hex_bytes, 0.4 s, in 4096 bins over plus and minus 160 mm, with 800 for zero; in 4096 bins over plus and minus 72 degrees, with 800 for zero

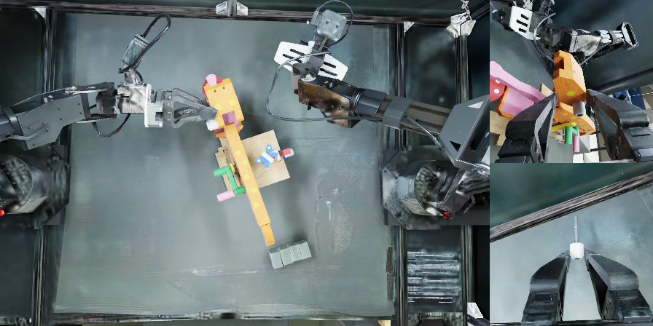R 199 775 308, 21 73 65, 94 3 -34, 16. L -26 613 129, 99 14 3, 14 -90 -41, 39. Camera 846, 6 100 5, 100 -6 0

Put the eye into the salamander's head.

7FD7F27649487FA6A5FFF800800800800800800FFF
